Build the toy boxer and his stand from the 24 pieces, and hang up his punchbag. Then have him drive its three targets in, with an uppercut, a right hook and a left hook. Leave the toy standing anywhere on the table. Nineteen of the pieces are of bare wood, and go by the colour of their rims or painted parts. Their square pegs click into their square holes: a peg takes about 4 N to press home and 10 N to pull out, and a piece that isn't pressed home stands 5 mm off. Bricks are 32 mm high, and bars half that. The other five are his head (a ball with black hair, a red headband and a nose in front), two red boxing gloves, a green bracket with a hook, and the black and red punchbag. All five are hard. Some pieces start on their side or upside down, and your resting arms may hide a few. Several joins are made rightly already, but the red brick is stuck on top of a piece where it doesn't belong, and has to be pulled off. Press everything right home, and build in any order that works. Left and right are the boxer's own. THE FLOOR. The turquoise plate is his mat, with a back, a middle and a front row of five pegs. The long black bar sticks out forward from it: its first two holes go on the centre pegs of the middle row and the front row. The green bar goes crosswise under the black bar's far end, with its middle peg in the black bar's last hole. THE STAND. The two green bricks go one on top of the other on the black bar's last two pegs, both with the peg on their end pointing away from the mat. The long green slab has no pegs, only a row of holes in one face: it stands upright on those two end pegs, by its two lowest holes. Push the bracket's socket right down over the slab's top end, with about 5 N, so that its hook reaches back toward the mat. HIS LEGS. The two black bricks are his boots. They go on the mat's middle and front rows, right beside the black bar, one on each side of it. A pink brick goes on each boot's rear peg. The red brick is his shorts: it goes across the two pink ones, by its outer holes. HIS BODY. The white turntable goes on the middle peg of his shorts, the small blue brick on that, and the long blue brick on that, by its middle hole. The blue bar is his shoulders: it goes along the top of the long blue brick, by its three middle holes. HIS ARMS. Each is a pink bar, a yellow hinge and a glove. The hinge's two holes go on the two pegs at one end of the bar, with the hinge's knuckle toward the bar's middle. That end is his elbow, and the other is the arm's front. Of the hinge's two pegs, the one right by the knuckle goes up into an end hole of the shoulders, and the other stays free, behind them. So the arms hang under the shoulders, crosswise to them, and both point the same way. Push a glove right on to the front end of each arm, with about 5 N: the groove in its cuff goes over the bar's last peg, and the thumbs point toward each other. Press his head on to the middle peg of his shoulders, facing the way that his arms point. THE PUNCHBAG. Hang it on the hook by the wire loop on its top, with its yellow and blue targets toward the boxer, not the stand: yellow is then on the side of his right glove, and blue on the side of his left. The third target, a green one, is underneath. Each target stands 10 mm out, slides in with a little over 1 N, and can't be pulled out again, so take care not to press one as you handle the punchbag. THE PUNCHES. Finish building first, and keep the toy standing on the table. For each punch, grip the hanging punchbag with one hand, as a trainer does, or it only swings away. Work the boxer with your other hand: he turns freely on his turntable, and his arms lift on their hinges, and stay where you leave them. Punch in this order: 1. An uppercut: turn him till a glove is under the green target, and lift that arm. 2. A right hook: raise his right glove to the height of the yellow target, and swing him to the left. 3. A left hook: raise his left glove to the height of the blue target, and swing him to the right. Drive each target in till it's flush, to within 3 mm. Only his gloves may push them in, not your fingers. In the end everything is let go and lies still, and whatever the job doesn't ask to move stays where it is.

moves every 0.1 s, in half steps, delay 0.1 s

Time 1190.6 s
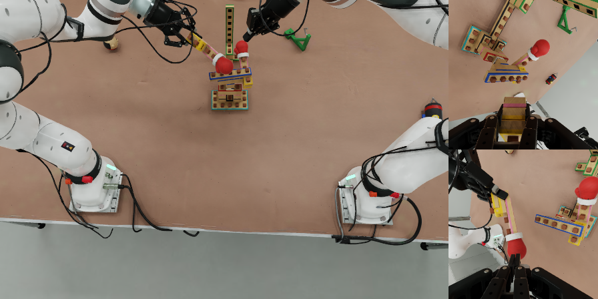C570 R514685407438575479572566524002e629619328 L476705422578560480560439552032e374620336

R448560515464522464500 L461522430606560521490
R454554516466522464500 L463526438604562523490
R456548514466522464500 L465530446602566527490
R454544512466522464500 L468532452600570529490
